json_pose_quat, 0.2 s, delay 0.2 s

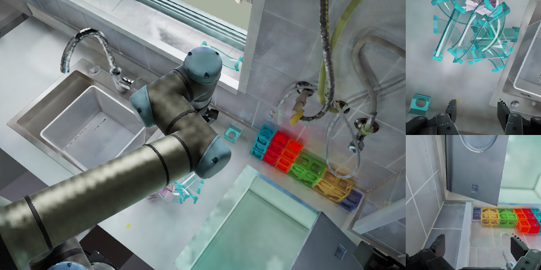R 377 -285 628, 48 -3 -87, 1 100 -3, 88. L 521 240 413, 9 22 -97, -31 93 18, 58. Camera 166 -47 1156, 39 27 -88, 56 -83 0
{"right": {"position": [0.377, -0.285, 0.628], "rotation": [0.250, -0.002, 0.968, -0.017], "gripper": 0.088}, "left": {"position": [0.521, 0.240, 0.413], "rotation": [0.061, -0.154, 0.981, 0.102], "gripper": 0.058}}

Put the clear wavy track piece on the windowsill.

{"left": {"position": [0.427, 0.205, 0.346], "rotation": [-0.020, 0.111, 0.971, 0.212]}}
